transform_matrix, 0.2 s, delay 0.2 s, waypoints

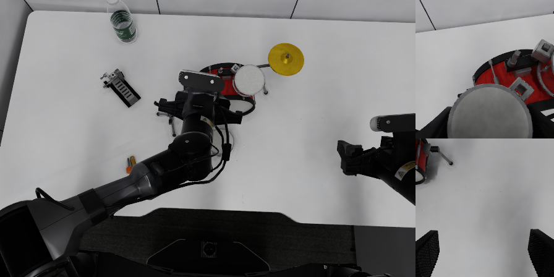R 268 -264 275, 57 11 -82, 16 -99 -2, 76. L 376 43 209, 75 -1 -66, -8 -99 -7, 57. Camera 100 16 864, 27 2 -96, 6 -100 0
right matrix: 0.808 0.161 0.567 0.268 0.120 -0.987 0.110 -0.264 0.577 -0.020 -0.817 0.275; gripper: 0.076
left matrix: 0.657 -0.077 0.750 0.376 -0.104 -0.995 -0.012 0.043 0.747 -0.070 -0.661 0.209; gripper: 0.057

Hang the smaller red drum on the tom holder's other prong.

right matrix: 0.810 0.162 0.563 0.268 0.122 -0.987 0.109 -0.265 0.573 -0.020 -0.819 0.274; gripper: 0.075
left matrix: 0.626 0.046 0.779 0.390 -0.014 -0.997 0.071 0.039 0.780 -0.055 -0.623 0.222; gripper: 0.017
